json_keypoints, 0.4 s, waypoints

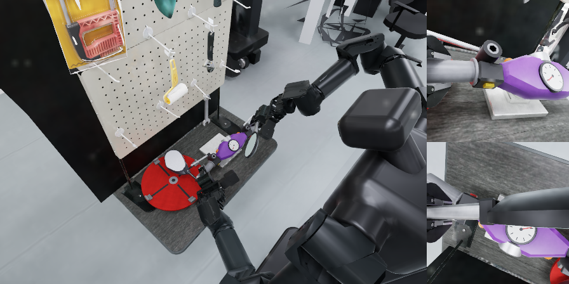R 491 -213 199, 50 1 -87, 78 43 45, 18. L 522 84 94, 73 -53 -43, -57 -13 -81, 29. Camera 82 490 1069, 42 -45 -79, -72 -69 0
{"right": {"points": [430.8, -214.0, 302.5, 475.9, -221.3, 189.9, 505.7, -205.1, 207.3]}, "left": {"points": [434.2, 147.6, 145.6, 508.3, 81.2, 74.3, 536.1, 87.4, 114.2]}}

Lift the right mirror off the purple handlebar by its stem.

{"right": {"points": [420.0, -207.9, 321.9, 470.4, -212.2, 212.4, 489.5, -201.8, 223.5]}, "left": {"points": [417.7, 156.6, 159.2, 484.4, 89.4, 75.6, 528.8, 99.7, 140.0]}}
